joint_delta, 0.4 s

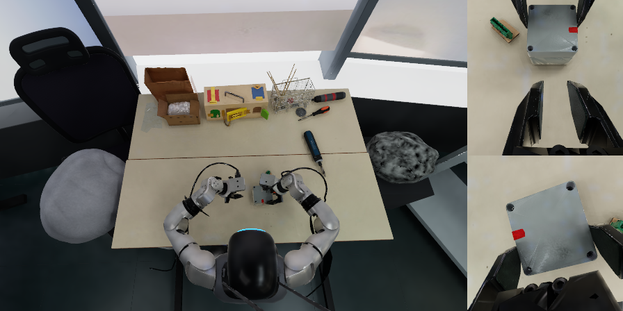R joints -63 -54 55 7 21 27 68, 290 -91 57, -4 50 -86, 100 5 -2, 75. L joints -61 47 -42 -10 -27 51 -58, 283 18 99, 3 -67 -74, -100 -7 1, 24. Camera 26 42 1040, 41 0 -91, 0 -100 -1

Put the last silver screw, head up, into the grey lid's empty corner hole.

R502500499500500495499505 L500500500500500500500501
